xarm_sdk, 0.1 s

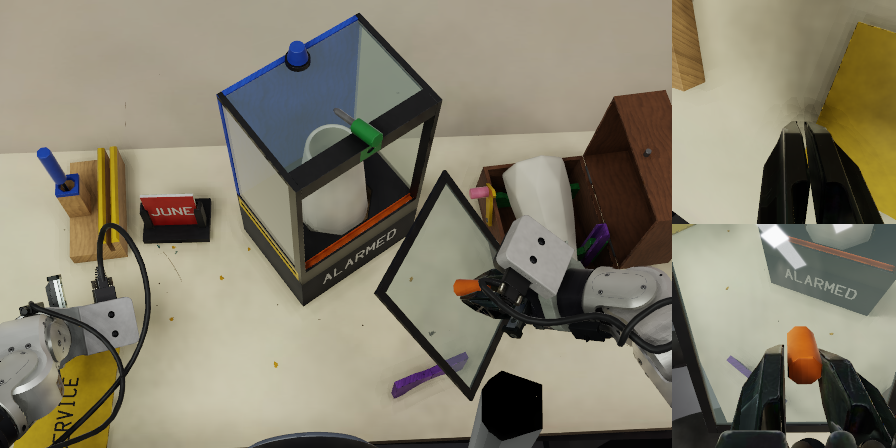R 260 -158 166, 35 65 -67, 85 -52 -6, 16. L 292 276 21, 43 8 -90, -89 -16 -44, 2. Camera -9 2 875, 44 -4 -90, -5 -100 1
right.set_servo_cartesian([260.0, -158.2, 165.9, -174.6, -47.5, 54.6])
right.set_gripper_position(167)
left.set_servo_cartesian([291.6, 276.3, 21.0, -154.1, 0.3, -79.7])
left.set_gripper_position(16)

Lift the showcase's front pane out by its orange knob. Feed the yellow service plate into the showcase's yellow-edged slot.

right.set_servo_cartesian([244.8, -194.4, 142.3, -175.1, -37.1, 60.3])
right.set_gripper_position(0)
left.set_servo_cartesian([287.4, 273.9, 42.1, -144.0, 4.3, -83.1])
left.set_gripper_position(367)
